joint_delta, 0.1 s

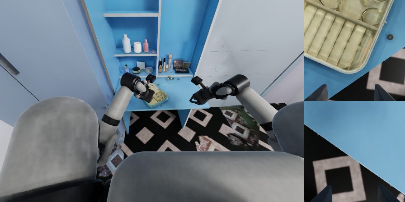R joints -5 50 -4 -135 32 73 -22, 510 -187 115, 45 35 -82, 62 -79 0, 34. L joints -8 19 -17 -130 20 89 -4, 526 75 115, 48 -30 -82, -53 -85 0, 34. Torso joints 520. Base. Camera 62 61 563, 70 0 -72, 0 -100 0

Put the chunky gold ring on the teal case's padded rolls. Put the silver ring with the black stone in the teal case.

R500500500500500500500501 L500500500500500500500501 B510502500
